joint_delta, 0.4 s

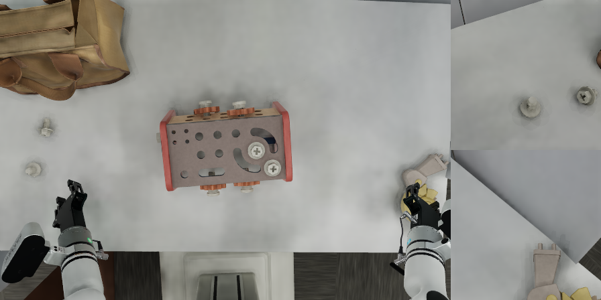R joints 18 75 -135 -114 -161 -90 -79, 287 -413 94, 31 -43 -85, -69 -71 11, 50. L joints -35 -85 154 113 -20 -97 -141, 297 337 96, 38 43 -82, 81 -59 7, 40. Camera 489 4 858, -13 0 -99, 0 -100 0

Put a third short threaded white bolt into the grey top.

R500500500500500500500501 L555480555463606510517495
